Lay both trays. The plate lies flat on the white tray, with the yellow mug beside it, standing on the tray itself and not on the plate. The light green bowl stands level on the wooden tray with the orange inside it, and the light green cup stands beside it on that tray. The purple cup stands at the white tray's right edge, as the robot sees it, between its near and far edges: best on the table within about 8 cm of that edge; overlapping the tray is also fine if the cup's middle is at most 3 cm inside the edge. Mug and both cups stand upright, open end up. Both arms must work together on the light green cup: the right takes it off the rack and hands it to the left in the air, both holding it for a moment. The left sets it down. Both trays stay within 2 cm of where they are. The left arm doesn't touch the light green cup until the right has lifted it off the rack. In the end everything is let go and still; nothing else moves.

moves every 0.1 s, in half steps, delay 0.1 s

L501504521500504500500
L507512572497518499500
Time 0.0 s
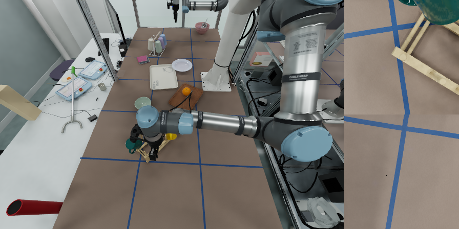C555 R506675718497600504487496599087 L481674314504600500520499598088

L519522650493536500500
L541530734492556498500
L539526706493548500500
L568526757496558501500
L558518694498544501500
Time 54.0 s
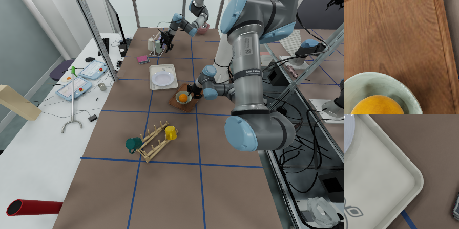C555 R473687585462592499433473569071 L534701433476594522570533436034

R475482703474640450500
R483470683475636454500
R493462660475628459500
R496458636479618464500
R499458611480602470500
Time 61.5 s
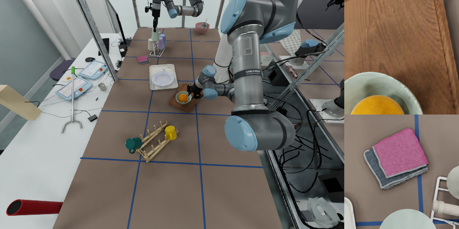C555 R454657611482597486503515599063 L534701433476594522570533436034

R458510363483448535490
R463506352480444539490
R471502342477442541490
R480498334475440543490
R491492326472440545490
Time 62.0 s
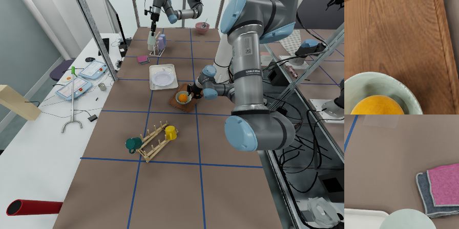C555 R448658590470590470472522593063 L534701433476594522570533436034

R505486322470440546490
R519480320467440548490
R534474322464440547490
R546468326461440550490
R561464334458440549490
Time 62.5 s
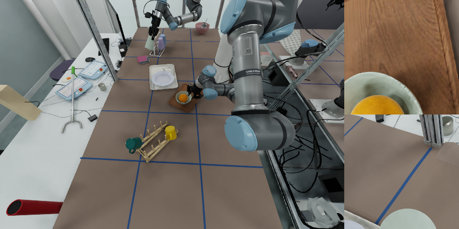C555 R449655565462575446439524576063 L534701433476594522570533436034

R573458342455442548490
R587454352454444547490
R598450364453446545490
R606448381452450543490
R612448393451452542490
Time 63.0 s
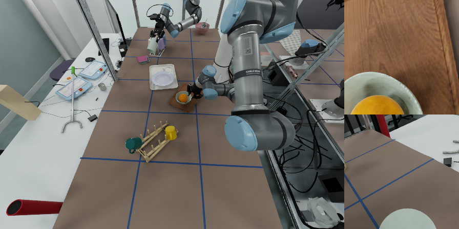C555 R461648542467550420415520548063 L534701433476594522570533436034

R616448410451456539490
R615448424452458536490
R615450439453462533490
R612452453455464530490
R607456463456468528490
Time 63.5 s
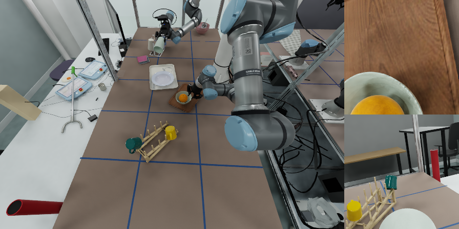C555 R477640531479523405404511524063 L534701433476594522570533436034

R601460475459470525490
R591466481464474521490
R579470489468478516490
R567476492473482513490
R554482495478486510490
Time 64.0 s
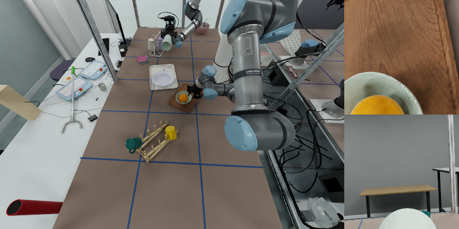C555 R491635528491503400400503509063 L534701433476594522570533436034

R539488498484490508490
R527492497489494505490
R517496496493496504490
R509498496
R505500497
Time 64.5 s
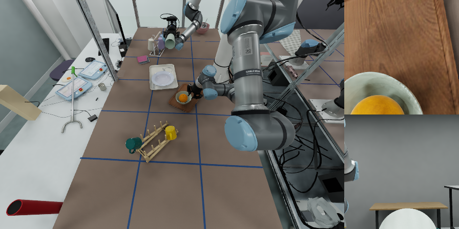C555 R495633528495496400400500505063 L534701433476594522570533436034

R504500495
R502500496
hold
hold
hold
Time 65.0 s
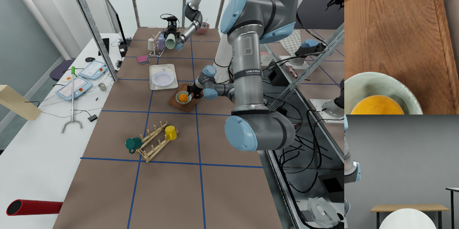C555 R496633527495495400400499505063 L534701433476594522570533436034

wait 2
L499498506502498499500
L494496523509492499500
L484492549521486496500
L471486584536476493500
L459476616551468490500
L446460648565462486500
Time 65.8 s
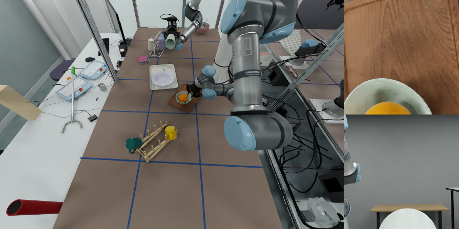C555 R496633527495495400400500505062 L532700440476592530575537445034

L435442671576456481500
L426420690586456475500
L418396697595456469500
L415372699601460465500
L414350693604466461500
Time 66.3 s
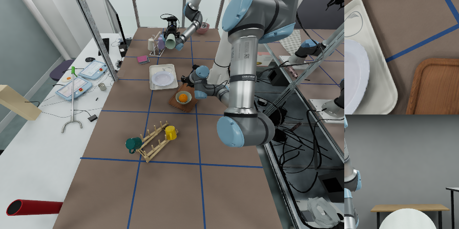C555 R496633527495495400400500505062 L522689466475576561588544482034

L416330682604474458500
L421316664603484456500
L429308644599494457500
L439308622592502459500
L449312601585510461500
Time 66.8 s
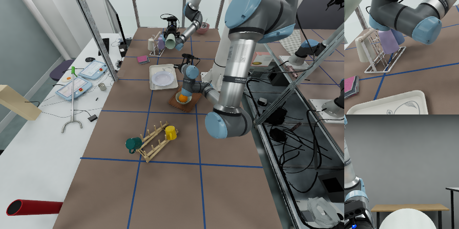C555 R496633528495495400400499505062 L510664492480539590596524511034

L461324578575514465500
L469342559564518470500
L478364543553520475500
L484392530542518480500
L489422519529514486500
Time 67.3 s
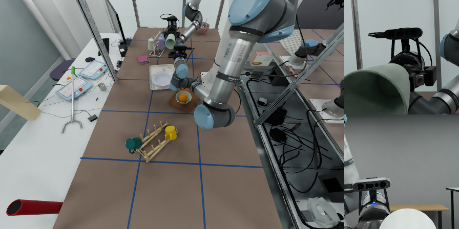C555 R496633528495495400400499505062 L505640503491508599600504509034

L493450512518510491500
L494470506511506495500
L497484502506504498500
L498492501
L498496501
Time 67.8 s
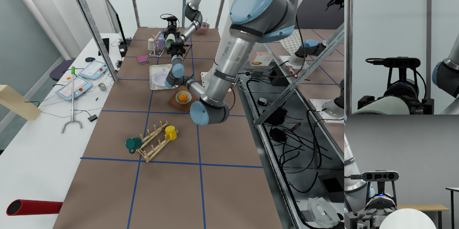C555 R496633528495495400400499505062 L504634504495500600600500505034

hold
hold
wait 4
L500500507
L500500514
L499500520
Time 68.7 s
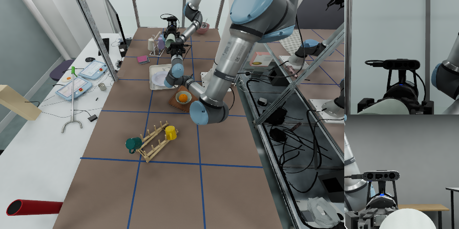C555 R496633528495495400400499505062 L504633504496500600600500504034

L498502525
L499502524
L499502524
L498502523
L500502522
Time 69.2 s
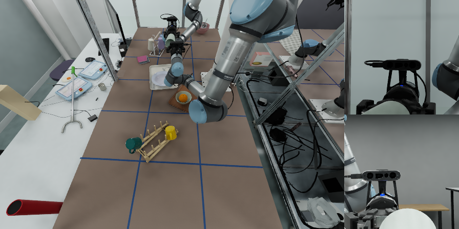C555 R496633528495495400400499505062 L503633508496500600600500504034

L500502519
L499502517
L501502516
L500502514
L500502514
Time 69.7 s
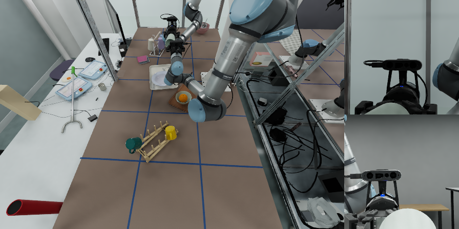C555 R496633528495495400400499505062 L503633510496500600600500504034

L499502513
L500502512
L499502510
L501502509
L501502509
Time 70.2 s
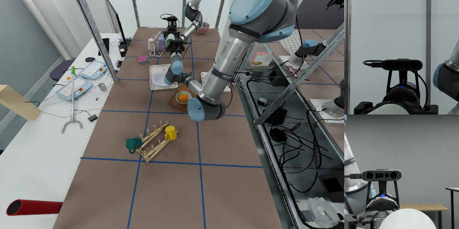C555 R496633528495495400400499505062 L503633512496500600600500504034

L501502509
L501502509
L501502509
L499502510
L499502510
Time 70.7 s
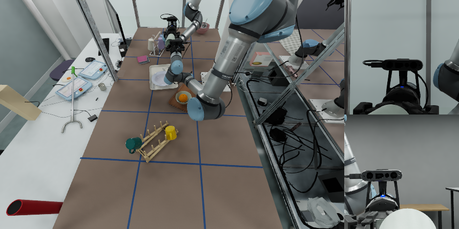C555 R496633528495495400400499505062 L503633513496500600600500504034

L501502509
L502502506499500498490
L501502504499500498490
L502500503499500498483
L502500503500500500483
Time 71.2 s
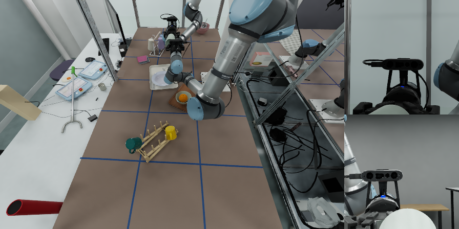C555 R496633528495495400400499505062 L502633514496500600600500504027

L503500501500500500483
L503498501500500500486
L502498499500500500482
L502500499500500500484
L499500498500500500488
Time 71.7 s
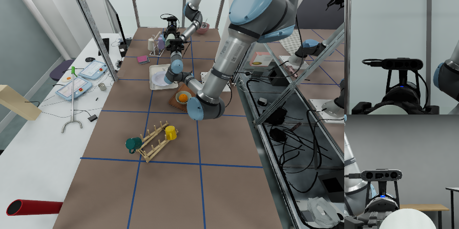C555 R496633528495495400400499505062 L503633514496500600600500504010

L499502498500500500491
L499502498500500500493
L499502498500500500493
L499502498500500500493
hold
R501500502500500500525
R501500502500500500525
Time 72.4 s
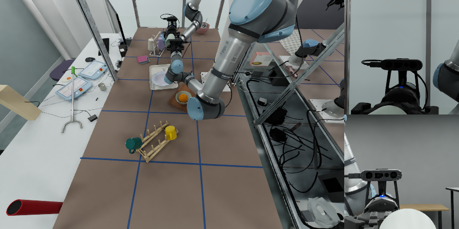C555 R496633527495495400400499505062 L503633514496500600600500504008

R501500502500500500525
R501500502500500500525
R500494512500500500524
R501488521500500500508 L498500501500498500495
R502472544 L498500501500498500495
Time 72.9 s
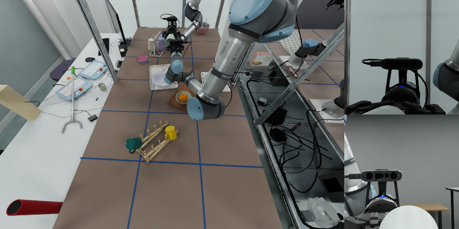C555 R496633528495495400400500505087 L503633514496500600600500504006

R502456565 L498500501500498500495
R504444583
R505436595
R505440588
R504448576
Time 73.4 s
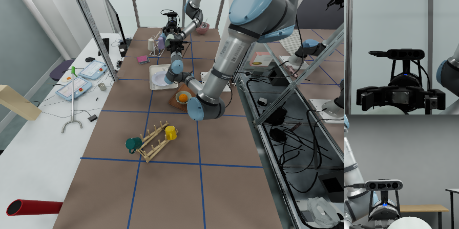C555 R496626538495495400400500505087 L503634514495500600600500505006

R502462554500500500460
R501474535500500500460
R500484519500500500460
R500490512
R500494507500500500460
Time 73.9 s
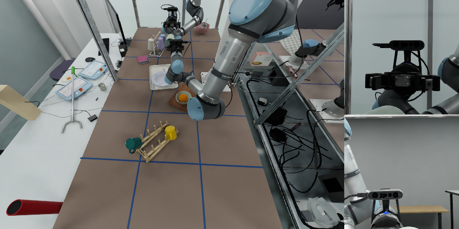C555 R497621544495495400400500505061 L503633514495500600600500505006

R499496506500500500471
R499498503500500500485
R498500501500500500486
R500500500500500500493
hold
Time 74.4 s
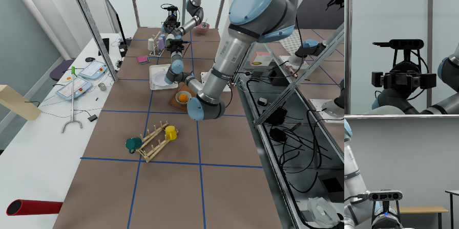C555 R497621545495495400400500505032 L503633514495500600600500505006

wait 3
L498506504497500495495
L496512512492498488495
L494522520487496480495
L493532529483492470495
L494540538478490462495
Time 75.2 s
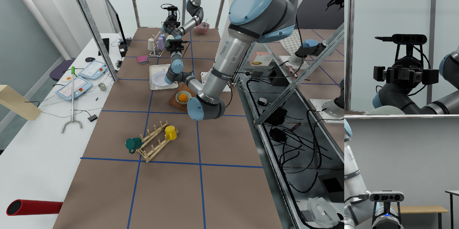C555 R497621545495495400400500505033 L502636515494504600600494506006

L495552544474488453495
L496562545468484444495
L497572547466480436495
L501582545462476431495
L504592543459470426495
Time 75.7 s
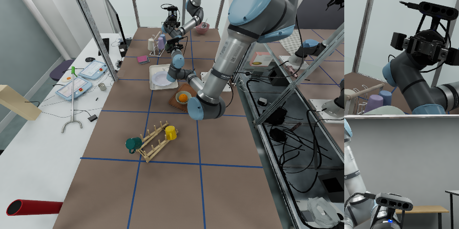C555 R497621545495495400400500505033 L501645522490522597594469517006

L509600535455466424495
L513608527453460421495
L520612516452456419495
L525616502449450419495
L532618491446446418495
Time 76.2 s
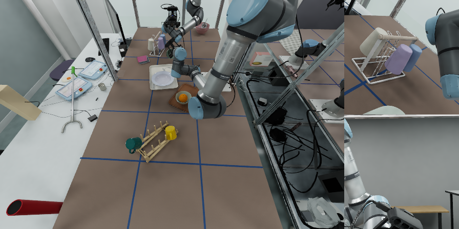C555 R497621545495495400400500505033 L502661526486549586569443544006

L540618476446440421495
L545614463444436422495
L553610449445434426495
L558604436442430430495
L564596422441428436495
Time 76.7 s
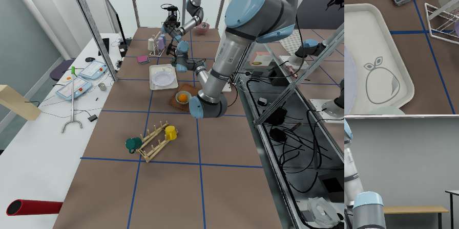C555 R497621545495495400400500505033 L508679521488577563525441577006

L569588412442428440495
L571578404442428447495
L572568395443428453495
L573556392443430461495
L574546390444432465495
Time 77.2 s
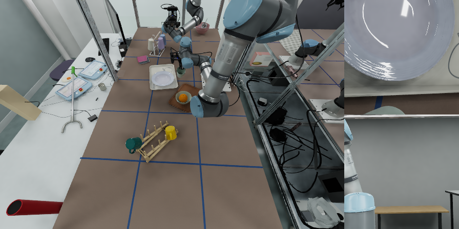C555 R497621545495495400400500505033 L518692507495594533478467592006

L571536389447436470495
L569526393450440475495
L563518399454446480495
L558512407459452484495
L551506417463458488495
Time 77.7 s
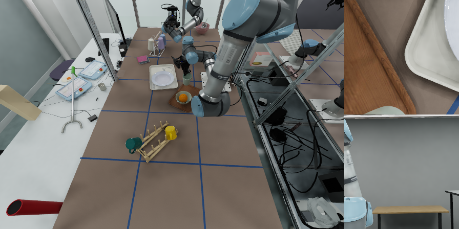C555 R497621545495495400400500505033 L528697491503600507447496584006

L544502428468466492495
L535500444474472493495
L526498459482480495495
L518498476489488498495
L511498488494494499495
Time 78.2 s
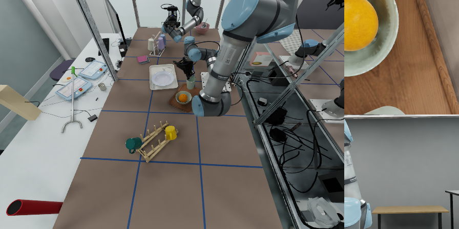C555 R497621545495495400400500505033 L533697481507600493434509575006

L507498496
L504498499
hold
hold
hold
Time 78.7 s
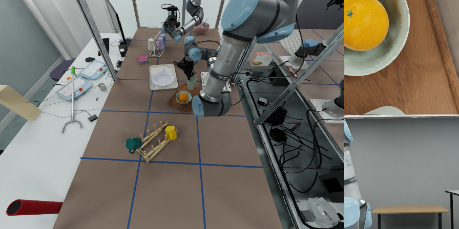C555 R497621545495495400400500505033 L534697481507599492433510574006

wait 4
L499508498
L499516498
L502524499
L502532496
L502536496
L502538496
L502538496
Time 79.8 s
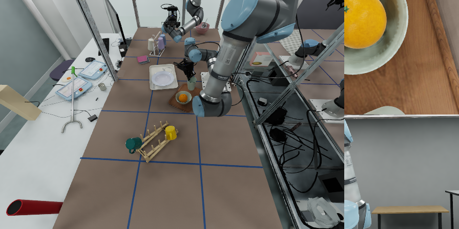C555 R497621545495495400400500505033 L534700481507599493433510574006

L502538496
L499536496
L499532496
L499524496
L499518496
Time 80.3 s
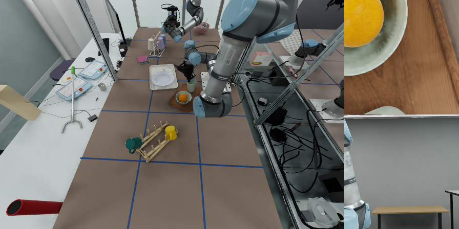C555 R497621545495495400400500505033 L534705481507599493433510574006

L501512497499500498519
L501508497499500498519
L501506497499500498519
L501504497500500500519
L497484499500498500512
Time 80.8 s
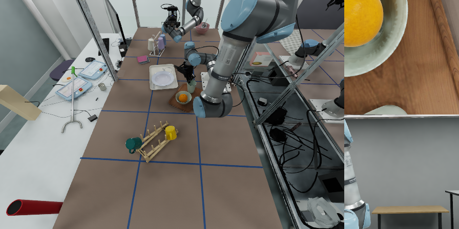C555 R497621545495495400400500505033 L534706481507599492434511574025

L496464501
L496434501
L495406503
L497416502500500500540
L497436502500500500540
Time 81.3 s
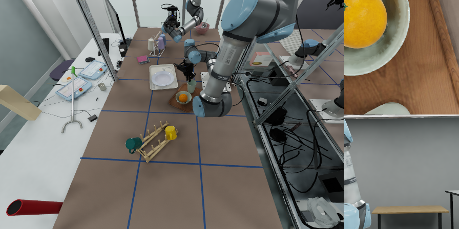C555 R497621545495495400400500505033 L534699481507599492433511573025

L498460501500500500540
L498478501500500500540
L498488501500500500540
L498492501500500500538
L498494501501500502523
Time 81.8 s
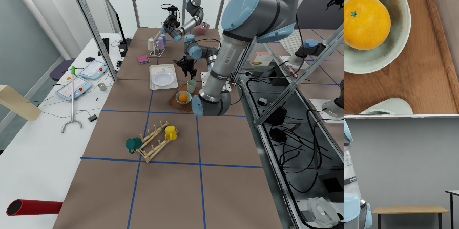C555 R497621545495495400400500505033 L534694481508599492433511574065

L500498500501500502523
L500500500501500502516
L500502500500500500505
hold
hold
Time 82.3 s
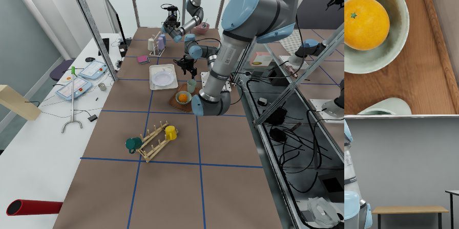C555 R497621545495495400400500505033 L533693481507599493433510574088

hold
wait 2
L487506484498496501500
L452516441496486501500
L401528374494470502500
L347536292492452503500
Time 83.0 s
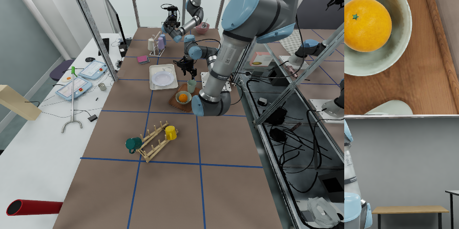C555 R497621545495495400400500505033 L531695477508599492431511571088

L364528314494458502500
L341524250492444503500
L383514307495456503500
L367506238497442502500
L402500296497454502500
